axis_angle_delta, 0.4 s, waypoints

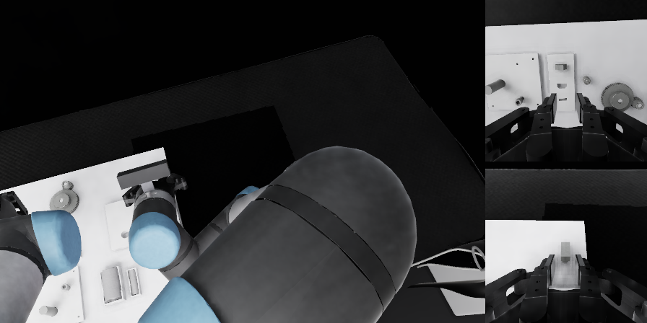R 526 82 32, 71 -1 -71, -1 -100 1, 25. L 448 326 106, 0 0 -100, 100 -6 0, 26. Camera 159 -1 775, 42 -14 -90, -32 -95 0

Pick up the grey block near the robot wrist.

right position: 0.1 0.0 0.0; rotation: -0.07 -0.17 -0.98 0.7; gripper: 0.0
left position: 0.0 -0.1 0.2; rotation: -0.02 -0.76 0.65 0.3; gripper: 2.6
